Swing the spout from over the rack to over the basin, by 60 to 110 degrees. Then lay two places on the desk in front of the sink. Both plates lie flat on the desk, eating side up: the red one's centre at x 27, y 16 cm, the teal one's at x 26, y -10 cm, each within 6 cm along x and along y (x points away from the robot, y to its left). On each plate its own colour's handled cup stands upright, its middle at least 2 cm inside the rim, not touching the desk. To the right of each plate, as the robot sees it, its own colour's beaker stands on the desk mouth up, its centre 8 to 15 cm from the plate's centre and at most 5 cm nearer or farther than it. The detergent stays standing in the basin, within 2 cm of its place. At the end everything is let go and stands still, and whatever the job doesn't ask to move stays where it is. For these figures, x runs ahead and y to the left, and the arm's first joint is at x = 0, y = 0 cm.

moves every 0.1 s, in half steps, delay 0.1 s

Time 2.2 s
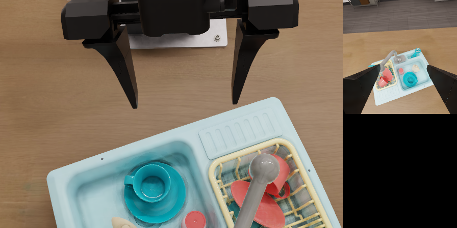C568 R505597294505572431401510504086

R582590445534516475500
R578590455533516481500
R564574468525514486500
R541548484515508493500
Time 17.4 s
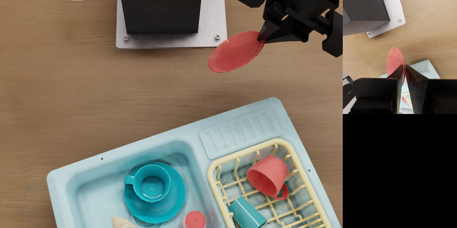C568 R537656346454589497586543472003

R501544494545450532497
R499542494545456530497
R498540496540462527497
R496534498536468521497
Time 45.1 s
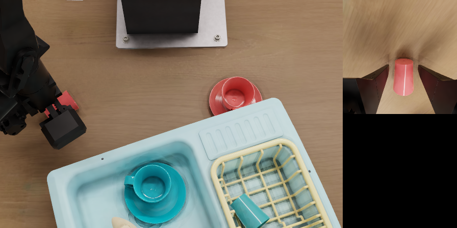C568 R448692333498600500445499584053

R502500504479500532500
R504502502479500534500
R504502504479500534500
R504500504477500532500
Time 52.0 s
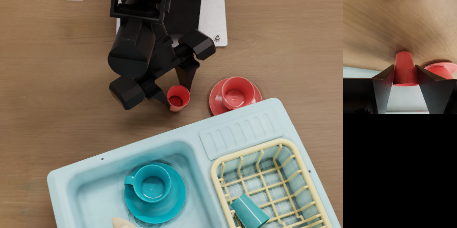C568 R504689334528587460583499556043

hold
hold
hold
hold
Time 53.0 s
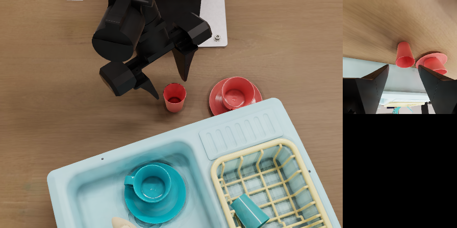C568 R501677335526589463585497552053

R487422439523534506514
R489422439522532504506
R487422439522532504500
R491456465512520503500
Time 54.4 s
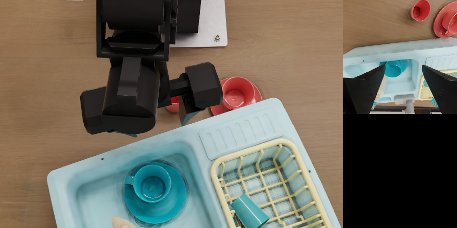C568 R496661309508597479598495518067

R485550423507520507500
R492536449504514506500
R496516478502506502500
R500504496
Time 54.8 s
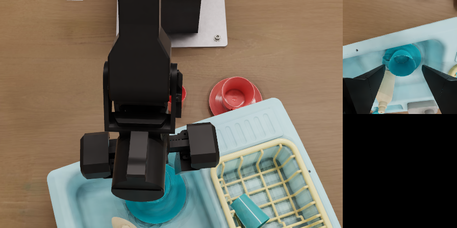C568 R494670297501598482600500506067

hold
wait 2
R500454502500486504500
R500408502501474508500
R498428498501480506500
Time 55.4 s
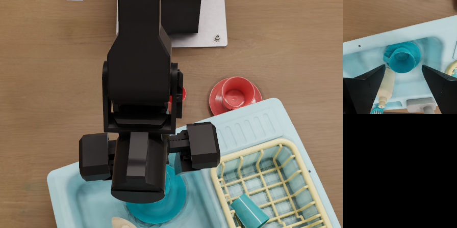C568 R494665296501598483599501511067

R500476500500494502500
hold
hold
hold
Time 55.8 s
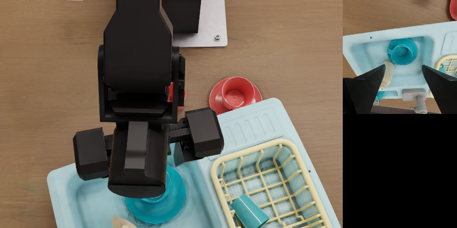C568 R494659296501599483598502517067

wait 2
R500500500500498500500
R500500498500494502500
R500502498500490502500
R500502498500486504500
R502500500500484504500
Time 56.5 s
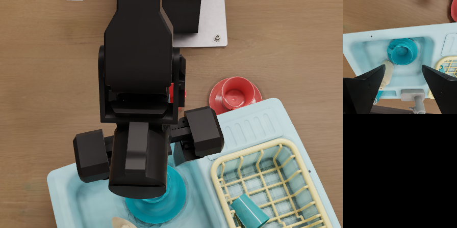C568 R494659296500599483598503522067

R500500500501482506500
R502502498501478506500
R500504498501474506500
R502504498501472508500
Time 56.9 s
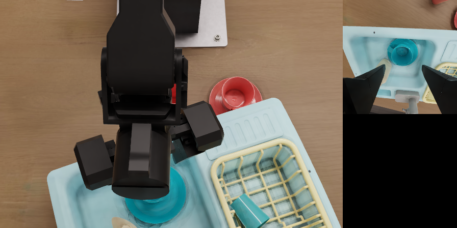C568 R494659296499599484594506535067

R502502498503470508500
R502502498503468510500
R502502498501466510500
R502504500503462510500
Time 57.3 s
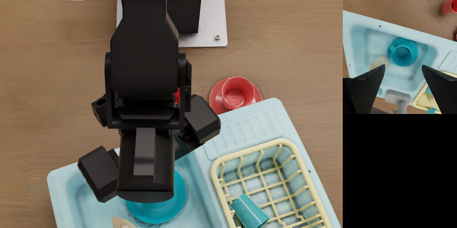C568 R494660296498599485584510554067

R502506500503460510500
R502506498503458510500
R502506500505456512500
R502504500505456512500
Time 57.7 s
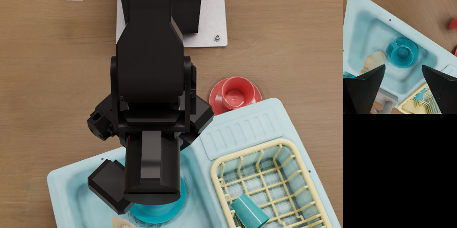C568 R494661296496599486564514575067

R502504498505454512500
R504506498505452512500
R502506498505450512500
R502506500507448513500
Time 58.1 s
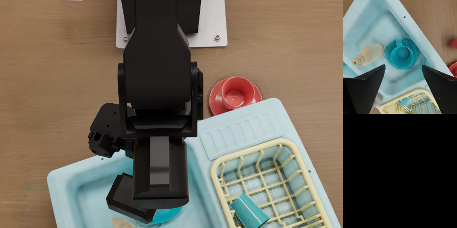C568 R495662296493599488535514592067

R502504498507446513500
R502504498507446513500
R502506498507446511500
R502506498507446511500
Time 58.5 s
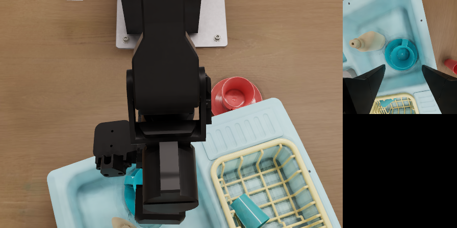C568 R495663296489599489498511599067

R502506498509444511500
R502506498509442513500
R502504498509442513500
R504506500511442513500
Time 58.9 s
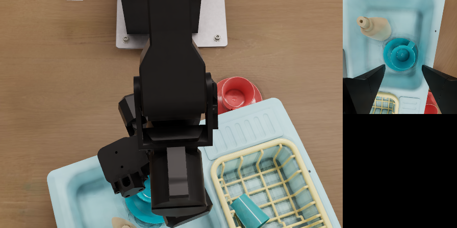C568 R495665296486599491459503591067

R502506498511442511500
R502506500511442511500
R504506498511442513500
R502506498513442513500
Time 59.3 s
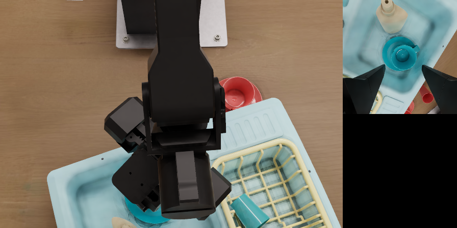C568 R496666296483598492430494571067

R502504498513442511500
R500504498513442511500
R502504498513444511500
R502506498513444511500
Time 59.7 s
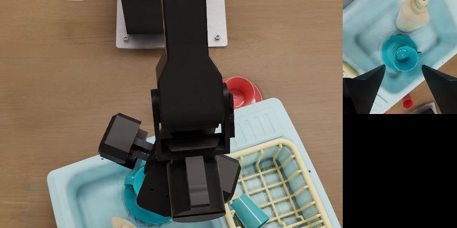C568 R496667295479598493407482532067

R502506498513444511500
R502506498515444511500
R502504498515444511500
R502504496515446511500
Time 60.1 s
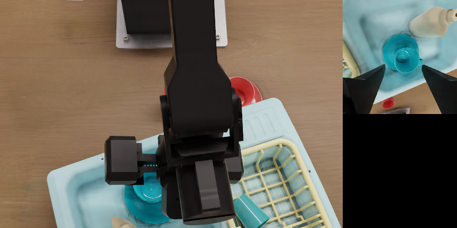C568 R497668295476597494403475492067

R502504498515448511500
R502504498515450509500
R502504498515450509500
R504502498515452509500
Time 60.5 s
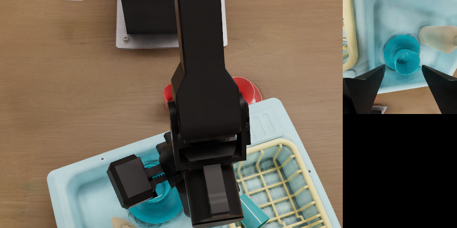C568 R497669295472596494414473456067

R502504498515454509500
R502504498513454509500
R502504498513456507500
R502504500515458507500
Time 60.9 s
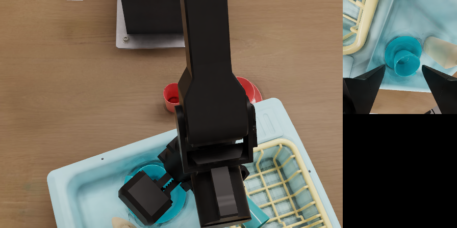C568 R497670295469595494435475428067

R502502500515460507500
R502502498513462507500
R504502496513464507500
R502502498511468507500
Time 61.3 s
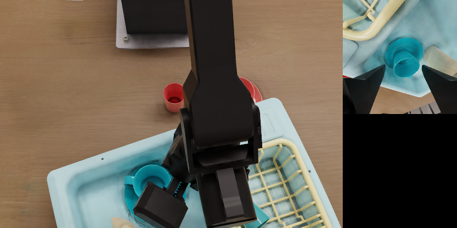C568 R498671295467594495458480412067

R502502498510470505500
R502504500510472505500
R502502498510474505500
R500502498508478505500
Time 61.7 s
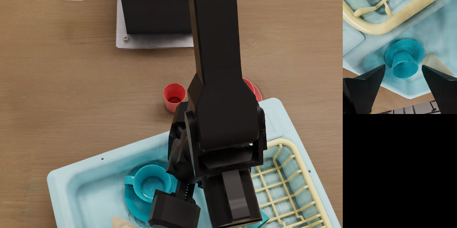C568 R498671294465594495477486404067

R502500498506480503500
R502500498506482501500
R500500500506486501500
R500502500504490502500
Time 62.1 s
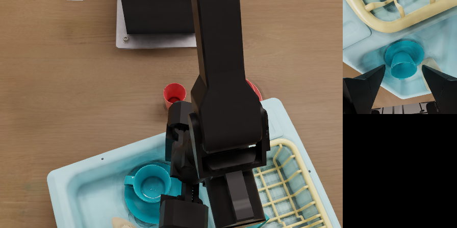C568 R498671294464593495491491401067

R500500498502492502500
R500500498502494502500
hold
hold
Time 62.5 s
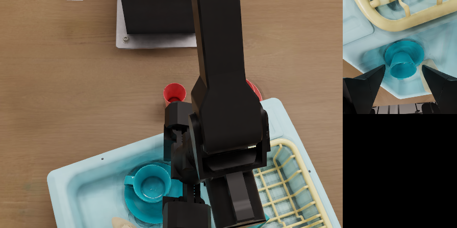C568 R498672294464593495496493400067

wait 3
R492508501504500500500
R484516501506500501500
R476520502508500501500
R478520502510500501500
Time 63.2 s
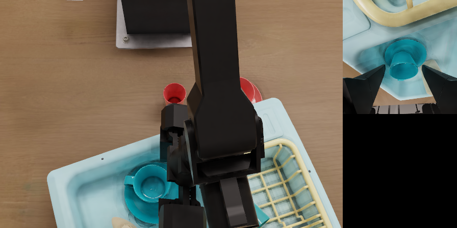C568 R497673294463593497496495400067

R478518500510498501500
R486516501
R492512499
R498506500
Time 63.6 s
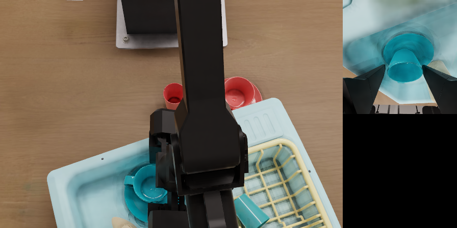C568 R493677294463593502497501400067

hold
R498502502500500500460
R500500500500500500460
R500500500500500500460
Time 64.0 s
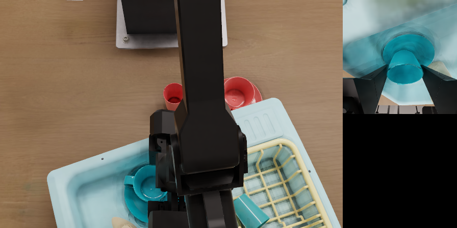C568 R493678294463593502497501400055

R500500500500502500460
R500500500500500500460
R500500500500500500460
R505466508492504499490
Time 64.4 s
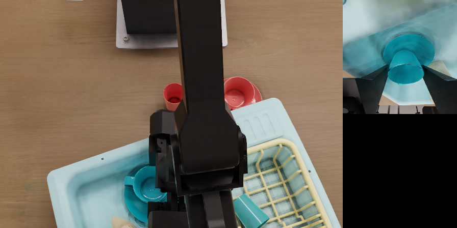C568 R493678294463593502496501400054

R509432513484510499490
R521420532486522497490
R530428546489532493490
R533434553491536493490
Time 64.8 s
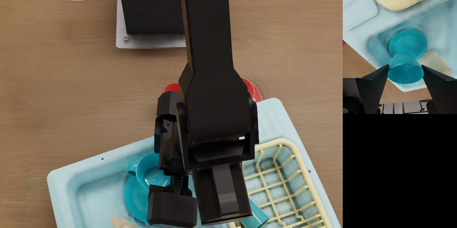C568 R495665298464593498486492401054

R533434553491536493490
R533434553493534493490
R535432553493536493490
R533432553491536493490
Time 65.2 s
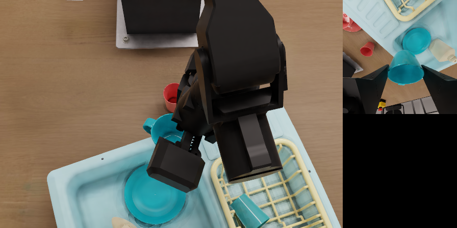C568 R502652308468595501462488408054

R533432551491536493490
R521460530496520496490
R507486509498508498490
hold
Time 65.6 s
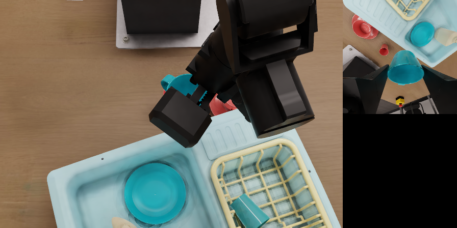C568 R507641316471596503445486418054

hold
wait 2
R496502500500504500490
R486510499500514498490
R472518498500528496490
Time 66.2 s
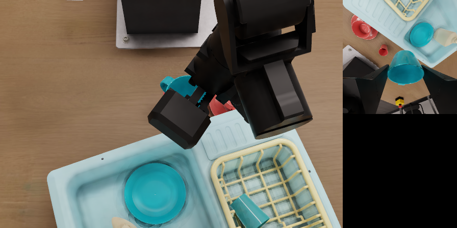C568 R506642316471596503443485419054

R458526500497542494490
R446534503497556492490
R432540506497568490490
R425546510497580488490
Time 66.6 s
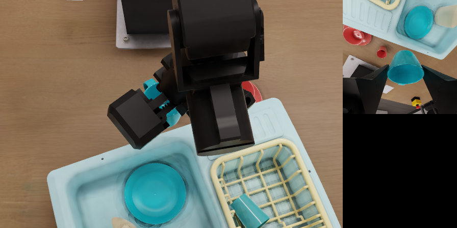C568 R497647316477597510420487441054

R417550515497588488490
R414552523497596488490
R410554532497602488490
R411556542499606486490
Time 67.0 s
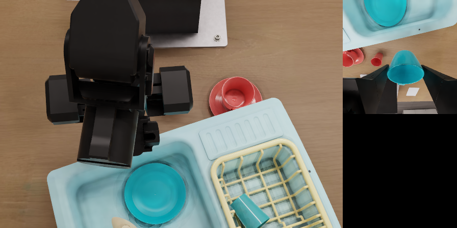C568 R480657320493598517400493501054

R414556548499608486490
R418552555501610488490
R425550559501610488490
R431548564501608486490
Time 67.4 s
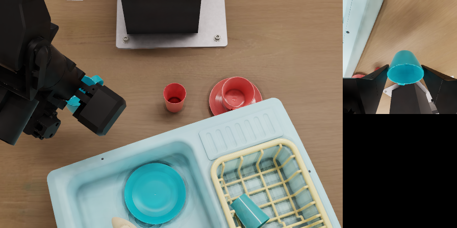C568 R464668331514598514428500569054

R440544567503604484490
R447540565503600486490
R457538564503594486490
R467532559503584486490
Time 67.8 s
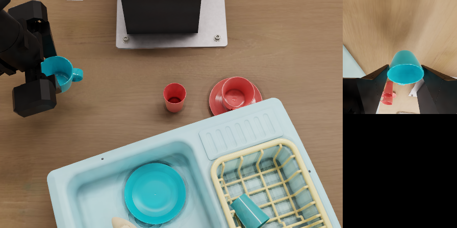C568 R452676344529596500493502600054

R472526553501574486490
R480522544501564488490
R485518535501552490490
R490514527501538492490
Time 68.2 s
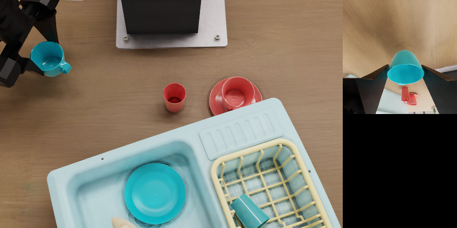C568 R447681354533593486541499591054

R495506516500522496490
R499502506500508498490
hold
hold
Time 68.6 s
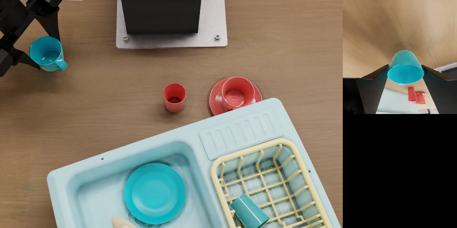C568 R446683357533593481553498585054

hold
hold
R504512498
R506524496
R510530495500502500490
